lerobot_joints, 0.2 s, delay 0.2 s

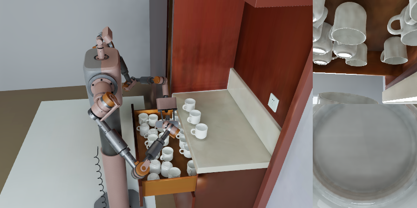R joints 134 -52 -139 -103 83 57 -36, 399 -115 275, 21 77 -61, 97 -22 6, 75. L joints -109 -86 137 -101 -44 76 -144, 423 19 210, -1 -68 -73, 100 2 -3, 78. Camera 111 -1554 1440, 12 82 -56, 99 -14 0
{"right_j1.pos": 134.4, "right_j2.pos": -51.7, "right_j3.pos": -139.3, "right_j4.pos": -102.8, "right_j5.pos": 82.9, "right_j6.pos": 57.0, "right_j7.pos": -35.8, "right_grip.pos": 96, "left_j1.pos": -109.1, "left_j2.pos": -86.2, "left_j3.pos": 136.7, "left_j4.pos": -100.6, "left_j5.pos": -44.1, "left_j6.pos": 76.3, "left_j7.pos": -144.2, "left_grip.pos": 100}

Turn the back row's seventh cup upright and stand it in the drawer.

{"right_j1.pos": 138.7, "right_j2.pos": -55.7, "right_j3.pos": -140.4, "right_j4.pos": -97.4, "right_j5.pos": 92.8, "right_j6.pos": 62.2, "right_j7.pos": -48.8, "right_grip.pos": 58, "left_j1.pos": -109.1, "left_j2.pos": -86.2, "left_j3.pos": 136.7, "left_j4.pos": -100.6, "left_j5.pos": -44.1, "left_j6.pos": 76.3, "left_j7.pos": -144.2, "left_grip.pos": 100}
